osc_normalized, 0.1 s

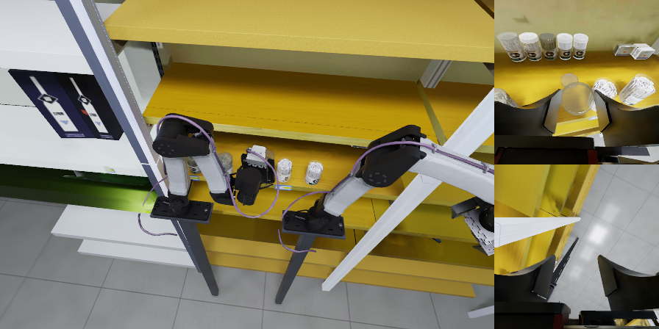R -51 -608 176, 34 -40 -85, -90 -42 -16, 78. L 168 -44 113, 98 -22 -3, -21 -97 11, 58. Camera -421 -54 841, 61 8 -79, 12 -99 0

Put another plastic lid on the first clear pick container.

[0.000, 0.000, 0.000, 0.000, 0.000, 0.000, -0.79, 0.005, -0.070, 0.022, -0.003, -0.009, -0.018, -0.09]
